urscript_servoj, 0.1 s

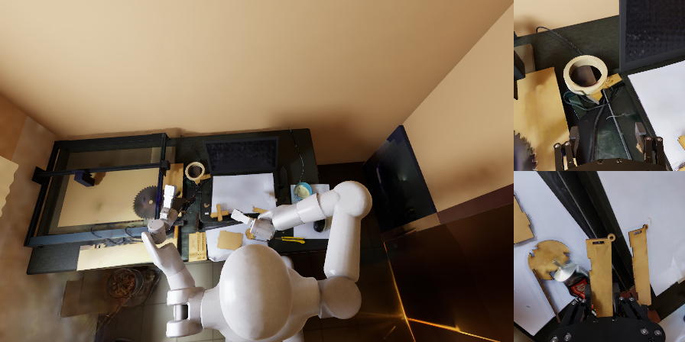R joints 96 18 -123 -116 128 39 -53, 312 -25 66, 28 1 -96, 86 -44 25, 24. L joints 2 10 -24 -115 21 53 -59, 460 323 148, 78 -24 -58, -27 -96 4, 71. Camera 63 2 1268, 41 -2 -91, -7 -100 -1
servoj([1.6790, 0.3055, -2.1473, -2.0185, 2.2317, 0.6785, -0.9315]) # right
rq_move(167) # right
servoj([0.0306, 0.1724, -0.4268, -2.0038, 0.3693, 0.9234, -1.0363]) # left
rq_move(0) # left

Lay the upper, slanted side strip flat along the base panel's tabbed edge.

servoj([1.6619, 0.2440, -2.0696, -1.9272, 2.2644, 0.7965, -0.8714]) # right
rq_move(187) # right
